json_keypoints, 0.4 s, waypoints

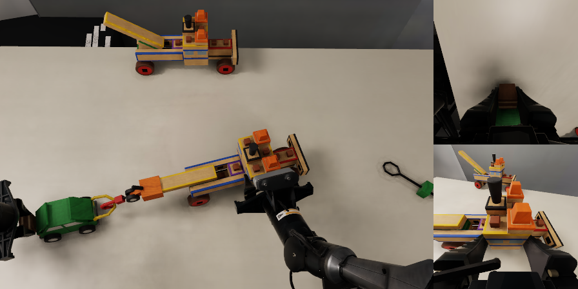R 296 -103 103, 83 23 -51, 26 -97 -2, 63. L 201 414 49, 6 -19 -98, 96 26 1, 32. Camera 9 5 865, 43 -1 -90, 0 -100 1
{"right": {"points": [196.7, -130.4, 164.3, 285.3, -62.6, 103.7, 306.9, -142.9, 102.3]}, "left": {"points": [194.2, 437.4, 166.7, 226.3, 421.3, 49.3, 176.4, 407.7, 48.9]}}

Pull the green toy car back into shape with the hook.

{"right": {"points": [200.8, -152.4, 163.4, 291.7, -91.5, 102.8, 309.4, -160.1, 101.7]}, "left": {"points": [193.5, 444.5, 166.6, 219.1, 426.5, 49.2, 181.4, 416.5, 49.0]}}
